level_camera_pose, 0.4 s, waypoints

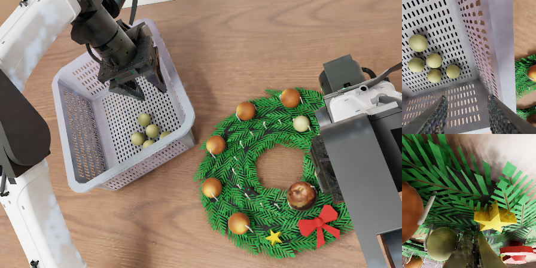R -60 669 287, -39 92 4, 16 10 -98, 0. L -341 567 492, 8 99 -12, 100 -8 5, 39. Camera 699, -33 79 52, 92 39 0
R485667322461592504516510402000 L415642373508599488600492505039

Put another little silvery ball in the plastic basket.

R487670320465594501516507402000 L433639368511599487594494533040
